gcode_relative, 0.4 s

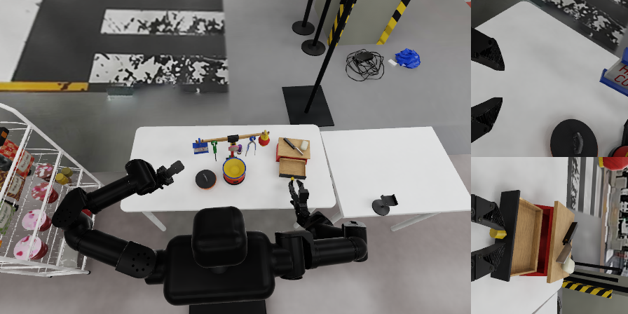R 452 -424 84, 93 -7 -35, -6 -100 4, 18. L 465 274 237, 57 0 -82, -71 -50 -50, 35. Camera -103 -36 1395, 49 -3 -87, -5 -100 1

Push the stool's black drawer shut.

T1 G91 G1 X-10.2 Y7.0 Z-13.3 A1.1 B-2.6 C-2.8 S19.4
T2 G91 G1 X0.0 Y0.0 Z0.0 A0.0 B0.0 C0.0 S37.1
